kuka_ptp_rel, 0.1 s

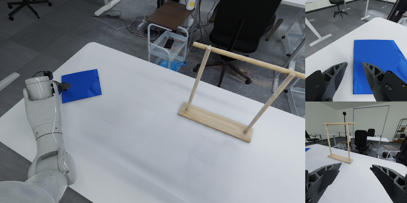R joints -112 -68 148 -119 21 36 66, 357 -403 253, 89 38 -26, 39 -92 -2, 79. L joints 67 -66 -134 -69 9 56 -11, 435 688 52, 50 48 -72, 68 -73 -1, 39. Camera 96 -14 787, 53 27 -81, 46 -89 0

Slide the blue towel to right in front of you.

L: PTP_REL {A1 0.00, A2 -0.03, A3 -0.02, A4 0.21, A5 0.00, A6 -0.10, A7 0.01}
L: GRIP(39.9)
